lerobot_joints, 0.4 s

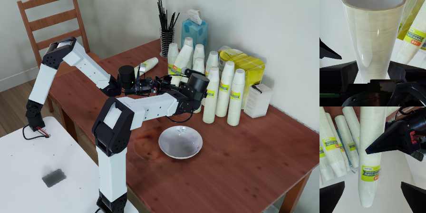R joints 3 93 73 -6 -53 -1, 428 -133 288, 48 84 -25, -76 54 36, 85. L joints -41 118 67 55 -3 -21, 459 -59 224, 81 -59 6, 57 74 -36, 48. Camera -237 -854 988, 48 60 -64, 78 -62 0
{"right_j1.pos": 2.6, "right_j2.pos": 93.3, "right_j3.pos": 73.3, "right_j4.pos": -5.8, "right_j5.pos": -52.7, "right_j6.pos": -0.8, "right_grip.pos": 97, "left_j1.pos": -41.1, "left_j2.pos": 117.5, "left_j3.pos": 67.2, "left_j4.pos": 54.8, "left_j5.pos": -2.9, "left_j6.pos": -20.7, "left_grip.pos": 55}

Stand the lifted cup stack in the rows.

{"right_j1.pos": 2.6, "right_j2.pos": 93.3, "right_j3.pos": 73.3, "right_j4.pos": -5.8, "right_j5.pos": -52.7, "right_j6.pos": -0.8, "right_grip.pos": 98, "left_j1.pos": -44.0, "left_j2.pos": 119.0, "left_j3.pos": 65.5, "left_j4.pos": 61.3, "left_j5.pos": -4.2, "left_j6.pos": -18.7, "left_grip.pos": 32}
